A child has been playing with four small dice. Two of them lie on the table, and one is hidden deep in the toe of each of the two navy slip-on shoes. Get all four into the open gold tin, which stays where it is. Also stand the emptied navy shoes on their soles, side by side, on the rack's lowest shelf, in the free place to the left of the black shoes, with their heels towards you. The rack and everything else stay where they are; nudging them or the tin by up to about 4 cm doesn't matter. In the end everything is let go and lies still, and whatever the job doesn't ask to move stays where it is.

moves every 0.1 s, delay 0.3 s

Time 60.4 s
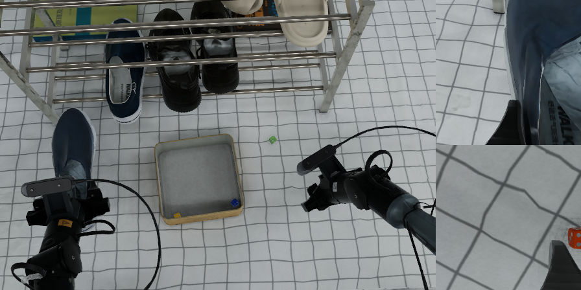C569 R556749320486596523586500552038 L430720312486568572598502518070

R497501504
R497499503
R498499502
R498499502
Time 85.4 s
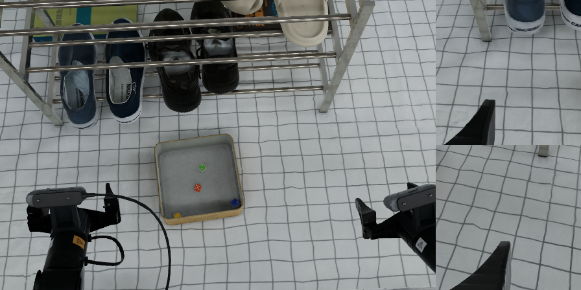C569 R578708306480567572596500527099 L437706307487560579599508510099

hold
hold
hold
hold
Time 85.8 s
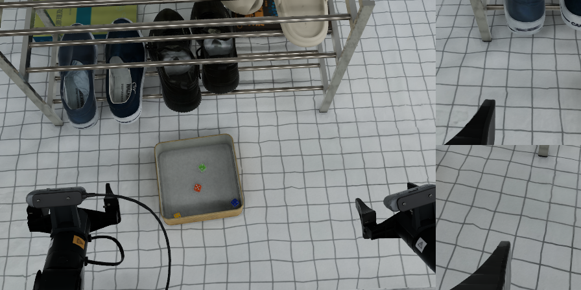C569 R578708306480567572596500527099 L437706307487560579599508510099

hold
hold
hold
hold
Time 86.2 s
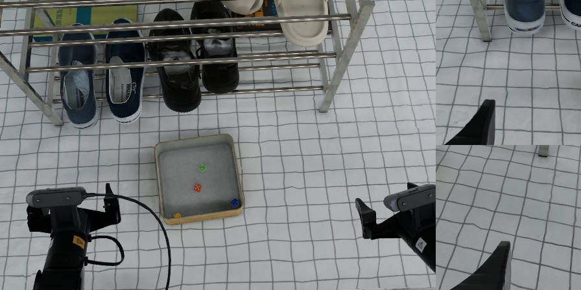C569 R578708306480567572596500527099 L437706307487560579599508510099

done
